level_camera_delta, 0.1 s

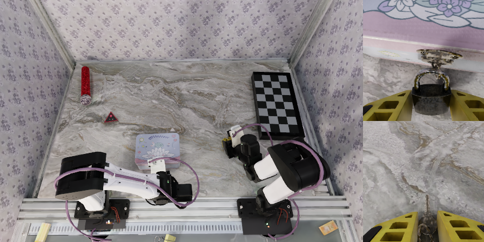R 194 942 460, -33 53 78, 92 -1 40, 16. L -97 926 293, -14 78 61, 98 1 21, 31. Camera 952, -1 86 51, 100 1 0

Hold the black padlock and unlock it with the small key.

R500504498497500500495 L499502494484501500469
